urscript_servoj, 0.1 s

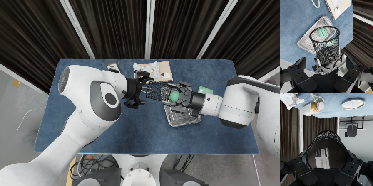R joints -22 2 9 -151 91 99 -18, 445 -115 228, 31 94 -14, -95 32 0, 79. L joints -1 -21 -24 -148 -70 140 -77, 426 -29 296, 23 -65 -72, 79 -32 53, 85. Camera 187 -10 854, 38 2 -92, 2 -100 -2
servoj([-0.3848, 0.0387, 0.1507, -2.6377, 1.5822, 1.7364, -0.3157]) # right
rq_move(18) # right
servoj([-0.0119, -0.3721, -0.4221, -2.5778, -1.2245, 2.4374, -1.3508]) # left
rq_move(0) # left

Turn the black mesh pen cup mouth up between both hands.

rq_move(138) # right
servoj([-0.0197, -0.3271, -0.4516, -2.5653, -1.2649, 2.4955, -1.4058]) # left
